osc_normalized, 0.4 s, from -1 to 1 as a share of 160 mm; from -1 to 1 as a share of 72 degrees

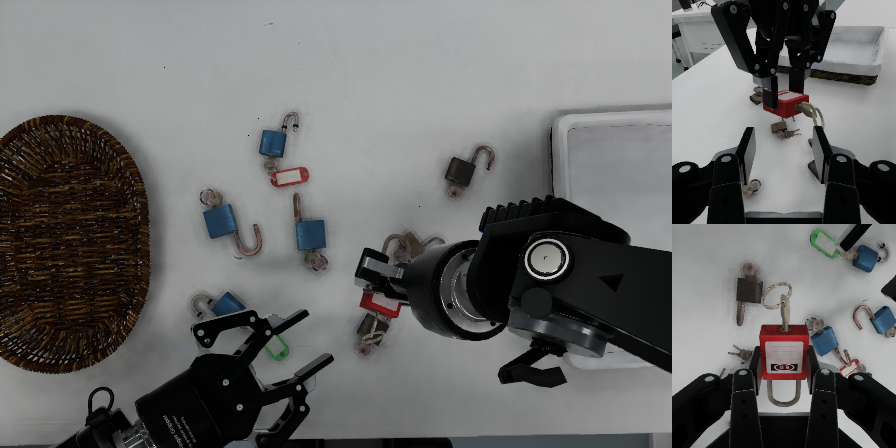R 313 -37 125, 1 34 -94, 35 88 32, 38. L 264 43 150, 50 -79 -34, -86 -48 -17, 46. Camera 311 5 703, 12 2 -99, 1 -100 -2

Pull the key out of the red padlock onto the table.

[-0.004, 0.004, 0.002, 0.003, 0.171, -0.465, 1.00, 0.067, -0.112, -0.051, 0.000, 0.000, 0.000, -0.07]
